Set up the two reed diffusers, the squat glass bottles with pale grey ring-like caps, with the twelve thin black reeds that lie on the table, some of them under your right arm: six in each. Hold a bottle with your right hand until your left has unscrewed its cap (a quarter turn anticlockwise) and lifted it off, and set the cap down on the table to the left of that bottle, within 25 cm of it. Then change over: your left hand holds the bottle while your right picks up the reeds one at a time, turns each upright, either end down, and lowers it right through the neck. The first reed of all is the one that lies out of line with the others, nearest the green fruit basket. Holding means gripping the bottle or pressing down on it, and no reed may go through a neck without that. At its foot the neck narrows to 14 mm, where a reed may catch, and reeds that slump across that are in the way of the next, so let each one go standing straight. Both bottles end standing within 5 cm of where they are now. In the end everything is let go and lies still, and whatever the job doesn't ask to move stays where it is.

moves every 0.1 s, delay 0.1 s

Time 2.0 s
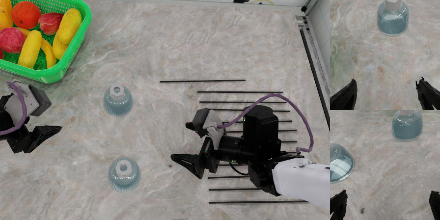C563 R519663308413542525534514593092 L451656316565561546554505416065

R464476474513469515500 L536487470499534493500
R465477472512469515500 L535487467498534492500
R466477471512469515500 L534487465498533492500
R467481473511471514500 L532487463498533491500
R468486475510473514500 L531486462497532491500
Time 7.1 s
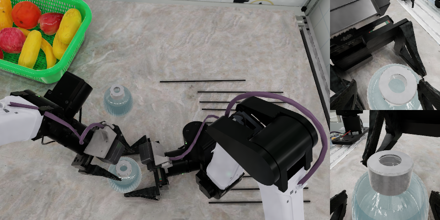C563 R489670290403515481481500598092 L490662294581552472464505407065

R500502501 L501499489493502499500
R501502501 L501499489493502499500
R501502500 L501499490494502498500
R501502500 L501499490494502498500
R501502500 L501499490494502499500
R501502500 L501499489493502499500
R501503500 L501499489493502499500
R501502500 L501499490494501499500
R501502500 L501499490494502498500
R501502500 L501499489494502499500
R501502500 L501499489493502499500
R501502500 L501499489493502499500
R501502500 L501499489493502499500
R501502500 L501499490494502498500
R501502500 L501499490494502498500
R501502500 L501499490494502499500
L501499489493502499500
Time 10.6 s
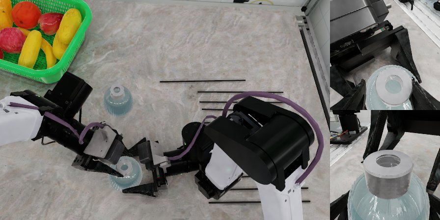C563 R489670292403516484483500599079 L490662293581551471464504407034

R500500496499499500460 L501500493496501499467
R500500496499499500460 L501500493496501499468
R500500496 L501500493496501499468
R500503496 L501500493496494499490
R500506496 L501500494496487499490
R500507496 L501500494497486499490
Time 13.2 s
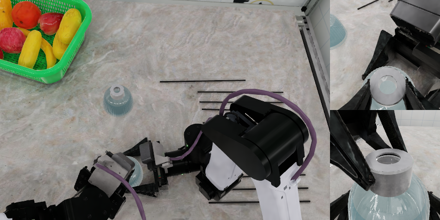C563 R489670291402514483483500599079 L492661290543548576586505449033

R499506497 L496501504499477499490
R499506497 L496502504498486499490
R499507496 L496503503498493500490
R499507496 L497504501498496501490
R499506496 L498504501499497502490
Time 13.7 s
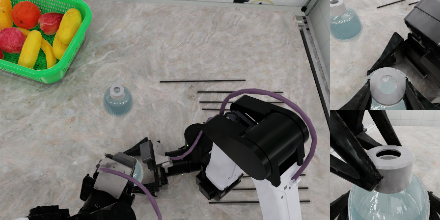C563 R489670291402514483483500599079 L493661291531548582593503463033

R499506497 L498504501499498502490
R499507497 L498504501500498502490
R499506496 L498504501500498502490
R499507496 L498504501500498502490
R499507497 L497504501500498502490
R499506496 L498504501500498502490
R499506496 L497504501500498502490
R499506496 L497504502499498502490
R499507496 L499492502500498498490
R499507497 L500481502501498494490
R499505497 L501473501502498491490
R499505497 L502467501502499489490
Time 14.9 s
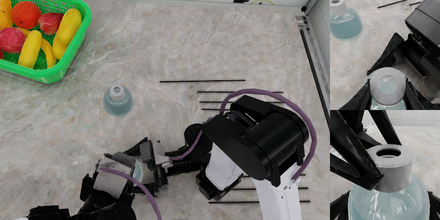C563 R489670291402514483483500599079 L493659290531548582593501464033

R499505497 L502466501503499488490
R499506497 L502467502503499488490
R499506497 L501469501503499489490
R499506497 L500469501502499489490
R500506498 L495479501502507493490
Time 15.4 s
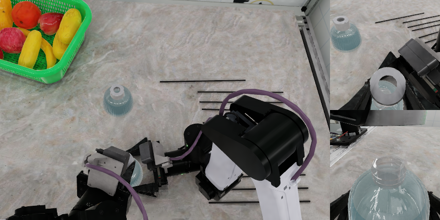C563 R489670291402514483483499599079 L493649290537541583593490464033

R500506498 L490490501502515497490
R500506498 L485501501503522501490
R500506498 L487505498503527504490
R500506498 L494501495504531503490
R500505498 L497499492505533502490
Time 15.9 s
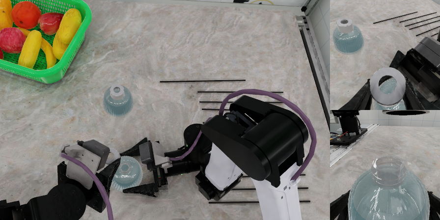C563 R489670291402514483483499598079 L485650292549542577586489451033

R500506498 L499499490505534502490
R500506498 L499501487505534503490
R500505498 L500500486505535502490
R500505498 L498503484504535503490
R500506498 L496507482504536504490
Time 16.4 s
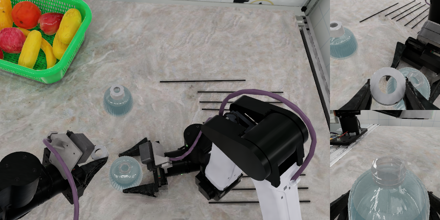C563 R489670291402514483483499598079 L477652295569543559567493426033

R500506498 L496508480504538504490
R500506498 L496509479503539504490
R500506498 L496505480504539503490
R500505498 L499498483505538500490
R500505498 L500495484506536499490
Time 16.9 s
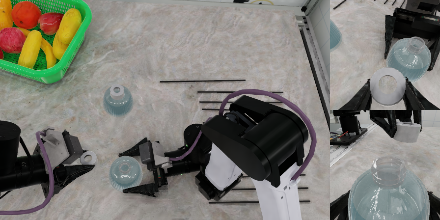C563 R489670291402514483483499598079 L471659294580550535542495409033

R500506498 L500498483505534498490
R500506498 L498500483504532498490
R500505498 L494511484503526498490
R500506498 L491518484502521497490
R500506498 L493516484501515496490
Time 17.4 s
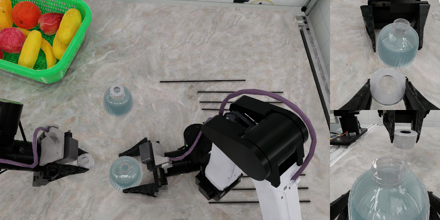C563 R489670291402514483483499598079 L468664293585553508509500400033

R500506498 L497512487501511495490
R500505498 L502508492502507494490
R500506498 L502509493500505494490
R500506498 L502509494500503494490
R500505498 L502507494500503494490
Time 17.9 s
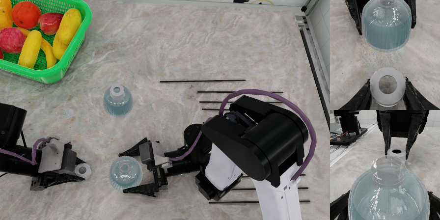C563 R489670291402514483483499598079 L466672291584554502502501400033

R500505498 L502505495500502494490
R500506498 L503503495499502494490
R500506498 L502503495499502494490
R500506498 L502503494498502494490
R500506498 L502502493498502494490
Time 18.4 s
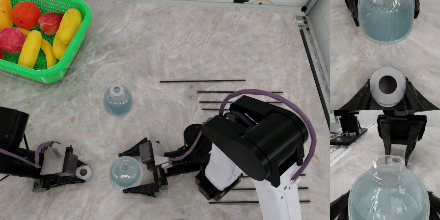C563 R489670291402514483483499598079 L466675292585553502501502400033

R500505498 L502501493498502495490
R500505498 L502500493498501496490
R500506498 L501500492497501497490
R500506498 L501500492497501498490
R500506498 L501500492497501498490
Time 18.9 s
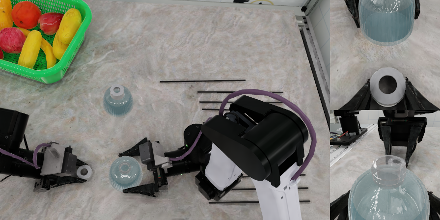C563 R489670291402514483483499598079 L466676292586551502501504400033

R500506498 L501500492497501498490
R500506498 L501500492496501498490
R500506498 L501500492496501498490
R500505498 L501500492496501498490
R500506498 L500500492496501498490
R500506498 L500500493496501498490
R500505498 L501500492496501498490
R500506498 L501500492496501498490
R500506498499499498514 L501500492496501498526
R500505498499499498513 L501500492496501498526
R500506498499499498512 L501500492496501498522
R501504499 L501500492496501498500
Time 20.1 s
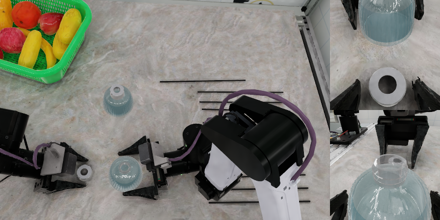C563 R489670291403514483483499598091 L466676292586551502501503400058

R501504499 L501499494497501498500
R501504499 L501499495
R501504499 L501499496
R511486501 L498484497
R522468503 L495470498
R527456508 L499459512499502503506
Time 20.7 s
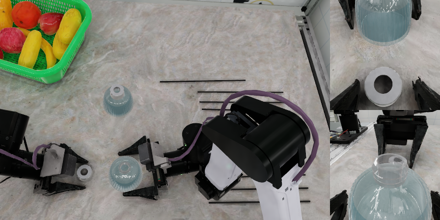C563 R491669290403517483483502598091 L466675290586551501500501400058

R526448514500499502500 L504453529501504506506
R517458520499499501500 L507462534500505509500
R509468525497500500500 L506474529498505512500
R502470532498500501500 L506487521495505514500
R501470537500502502500 L506490520494505515500
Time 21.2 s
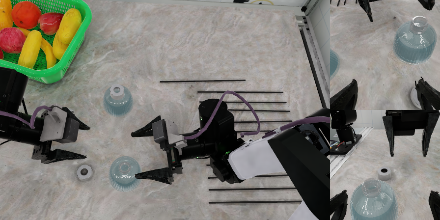C563 R495656301403519488488502599091 L468659307583556501496507400063

R502469540501502502500 L505488522496505515500
R502468542502502503500 L505487523497504514500
R503475544502503503500 L504488521497504514500
R505485545502503503500 L504489520497504514500
R506496545501503502500 L504489520497505514500
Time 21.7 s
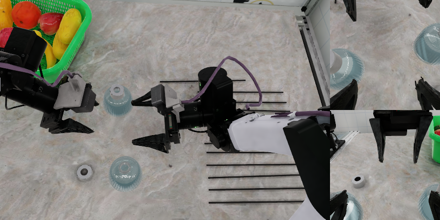C563 R494649318402520495495501600091 L472653320574567497491506401063

R507504545500503502500 L502490519498505512500
R508505544502503502500 L500491518497505511500
R508506544503503502500 L498493517497505510500
R507500531503502503500 L497495509497505508500
R497505524504501503500 L496497508496506504500
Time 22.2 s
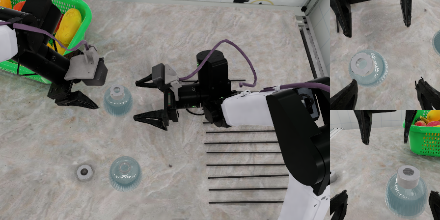C563 R495656333402522500501504600091 L473649332568573495486506401063

R487511520504501503500 L494497510494508500500
R481514523505501504500 L494496516495509497500
R485504519506501504500 L494495518494510494500
R490490515507501505500 L492493515493509492500
R496480514508501505500 L495492508493508492500
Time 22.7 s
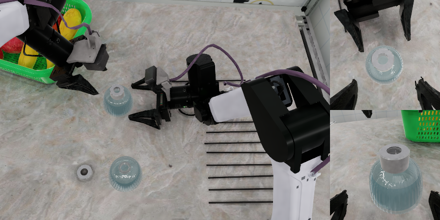C563 R491667337403524500502507600091 L472650343568572487476505403063

R498479514508501505500 L501497496493506494500
R499481512507501505500 L506500489493505496500
R499482511506501505500 L510501489494504496500
R499482511506501505500 L509502493495502497500
R499483510506500505500 L510502494495502497500
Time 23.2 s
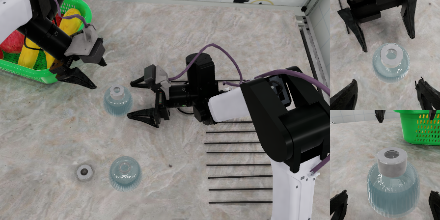C563 R491666338403523501503506600091 L472652344571569482473503404063

R499483510506500504500 L512502494496502497500
R499483510506500504500 L513503495497502497500
R499483510506500504500 L513503496497502497500
R499484510505500504500 L511502497497501497500
R499484510505500504500 L508502497497501498500
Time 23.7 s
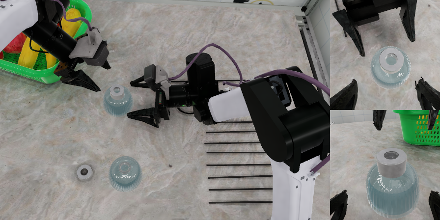C563 R491666338403523501503506600091 L475654344571568480471502404063

R499484510505500504500 L506500497497501498500
R499484509505500504500 L506499497498501498500
R499484509505500504500 L506499497497500498500
R500486508505500504500 L506498497498500498500
R500487507505500504500 L506498497497500498500
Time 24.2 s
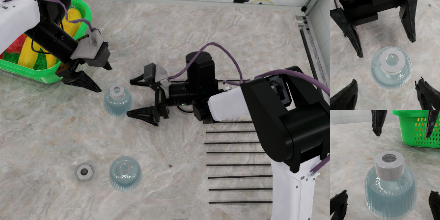C563 R491665339403523502503505600091 L475654344571568480471503404063

R500487507504500504500 L506498496497501498500
R500487507504500504500 L505498495497501498500
R500488506504500503500 L505498495497501498500
R500488506504500503500 L505498495497500498500
R500488506504500503500 L505498495497500498500
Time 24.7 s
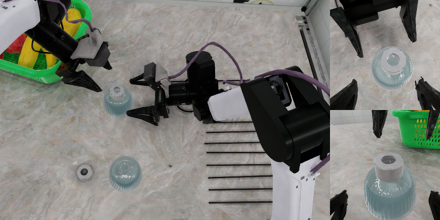C563 R490664339403522502503504600091 L475654344571567481471503404063

R500489506504500503500 L505498495497500498500
R501488506504500503500 L505498495496501498500
R500488506504500503500 L505498494496501498500
R500488506504500503500 L504499495496501499500
R501489506504500503500 L504499495496500499500
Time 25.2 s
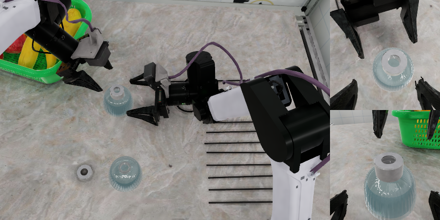C563 R490664339403522502503504600091 L475654345572567481471504404063

R501489506504500503500 L503499495497500499500
R500488506504500503500 L503498495497500499500
R500488506504500503500 L503498495497501500500
R498498505504500505500 L510506491497506500500
R496506503504500506500 L516514487497510500500
R496507503504500506500 L515514487497510500500
R492505501503500505500 L515513486497507500500
R489499501504500505500 L512508488498504500500
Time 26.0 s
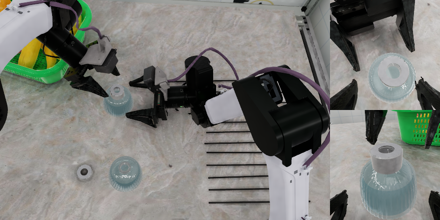C563 R490668339402520502503504600091 L479659343570566475465502407063

R488498502504500505500 L511508490
R490498503503500504500 L510507492
R491496506504501503500 L507502496
R491494507503501503500 L504498498
R490495507503501503500 L502497498
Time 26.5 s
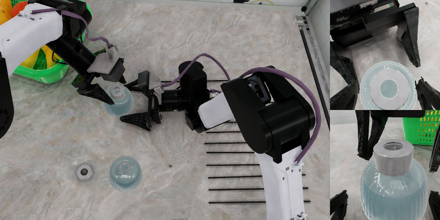C563 R486671338402519502502504600091 L483662340569566472461502408063

R490496506503501503500 L501497497
R491497506503501503500 L501496497
R492497506502501502500 L501496497
R494497505 L501496497
R497497505 L501496497
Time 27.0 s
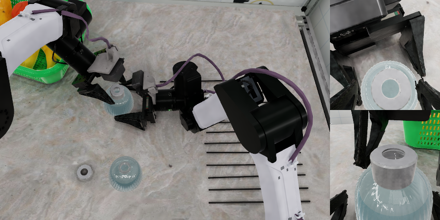C563 R482671338402518502502501600091 L483662341570566473461503408063

R499497504 L501496497
R499497505 L501496497
R499497505 L501496497
R499497505 L501496497
R500497504 L501496497
R500497504 L501496497
R500497504 L501496497
R500497503 L501496497
R500497504 L501496497
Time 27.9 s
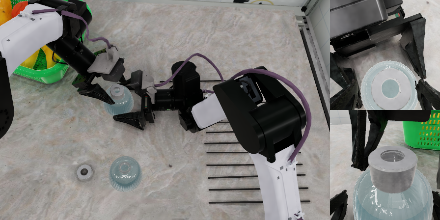C563 R482671338402518502502502600091 L483662341570566473462502408063

R500497503 L501496497
R500497503 L501497497
R500497503 L501497497
R500497503 L501497497
R500497503 L500497497
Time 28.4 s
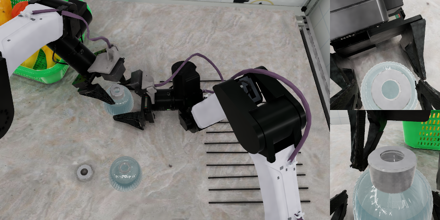C563 R482671338402517502502502600091 L483662340570566473462502408063

R500497503 L500497498
R500498503 L500497498
R500498502 L500497498
R500498502 L500497498
R501498501 L500497498
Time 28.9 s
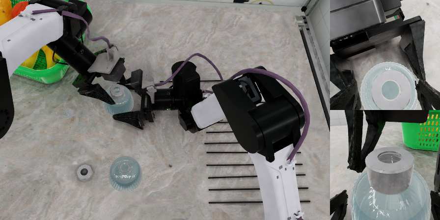C563 R482671339401517502503502600091 L483662340570566473462502408063

R501498501 L500497498
R501498501 L500497498
R500498501 L500498499
R500498501 L500498499
R501499501 L500498499
L500498499
R501498501 L500498499
L500498499
L500498499
L500498499
L500498500
R500499501501500501460 L500498500500500500460
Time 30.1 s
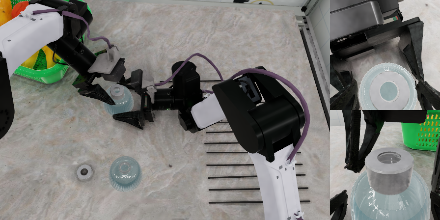C563 R482670339401517502503502600091 L483662340570566472462501408063

R500499501501500501460 L500498500500500500460
R500499500501500500460 L499499500500500500460
R500499500501500500460 L499501502501500501467
R500499500501500500460 L499501502501500501468
L499501502501500501468
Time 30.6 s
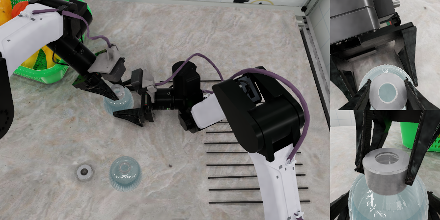C563 R482670339401516503503502600079 L484661339570565471462500407034

R500502500 L499501502501493501490
R500506500 L499501502501485501490
R500506500 L499501502501484501490
R501506501 L500501505500480501490
R501506503 L501500508500476500490
R501506502 L501500508500473500490
